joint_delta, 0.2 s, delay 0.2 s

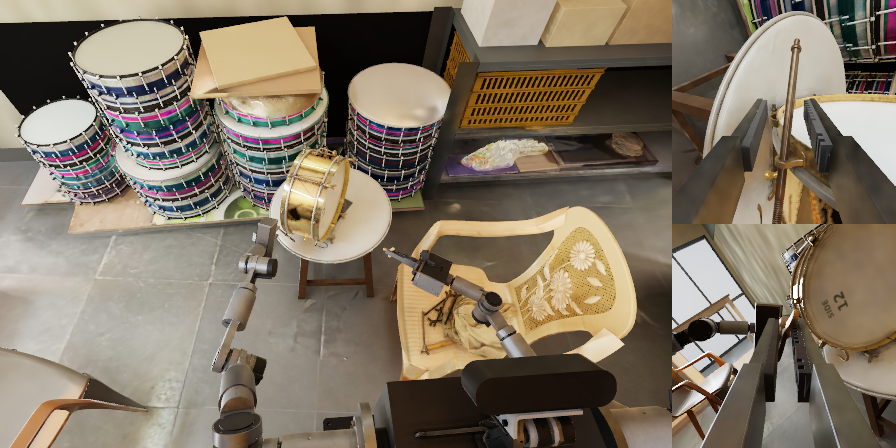R joints 121 -92 -110 -57 105 39 -65, 532 23 362, 55 84 2, 72 -46 -53, 8. L joints -124 -78 117 -52 -27 28 -81, 740 382 199, 77 -20 -60, 56 -24 79, 25. Camera -46 230 1328, 58 -4 -81, -7 -100 1

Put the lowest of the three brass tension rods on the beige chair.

R500500500500500500500492 L490496505524487487513501
